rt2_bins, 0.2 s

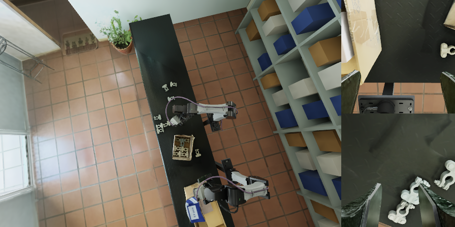R 289 -295 159, 38 20 -90, 47 -88 1, 39. L 277 175 329, 52 1 -85, -1 -100 -1, 87. Camera 411 -145 1331, -4 -17 -98, -97 25 0

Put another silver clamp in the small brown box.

0 125 107 118 131 123 101 136 128 128 128 128 128 128 0
